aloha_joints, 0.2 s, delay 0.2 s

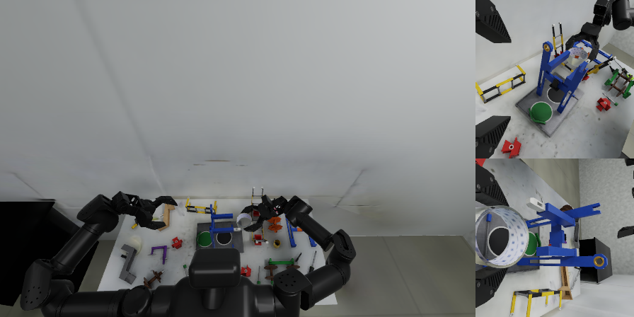R joints -56 -67 69 -101 -51 7 69, 394 -117 159, -21 84 -49, 98 18 -11, 87. L joints 91 89 107 -120 25 -19 -68, 369 224 317, 25 -62 -74, -60 51 -62, 107. Camera -91 -56 1232, 67 -3 -74, -2 -100 2
[1.593, 1.548, 1.875, -2.087, 0.438, -0.327, -1.195, 0.99, -0.978, -1.170, 1.198, -1.754, -0.899, 0.115, 1.198, 0.80]

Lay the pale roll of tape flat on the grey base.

[1.640, 1.570, 1.828, -2.040, 0.531, -0.237, -1.205, 0.98, -0.887, -1.053, 1.257, -1.639, -0.765, -0.070, 1.162, 0.43]
